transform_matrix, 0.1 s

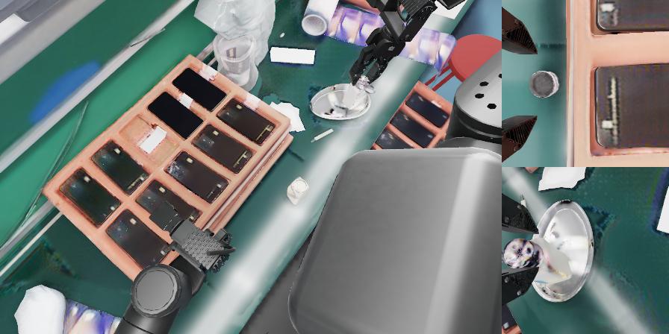R 165 -574 125, 8 20 -98, -71 -67 -19, 42. L 268 58 79, 0 0 -100, -11 -99 0, 76. Camera 163 56 844, 18 -30 -94, -86 -52 0
right matrix: 0.696 -0.714 0.077 0.165 -0.713 -0.673 0.196 -0.574 -0.088 -0.191 -0.978 0.125; gripper: 0.042
left matrix: 0.994 -0.113 0.002 0.268 -0.113 -0.994 -0.003 0.058 0.002 0.003 -1.000 0.079; gripper: 0.076

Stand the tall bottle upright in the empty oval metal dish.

right matrix: 0.694 -0.716 0.077 0.165 -0.715 -0.671 0.197 -0.574 -0.089 -0.192 -0.977 0.118; gripper: 0.028
left matrix: 0.993 -0.114 0.003 0.268 -0.114 -0.993 -0.003 0.058 0.003 0.003 -1.000 0.079
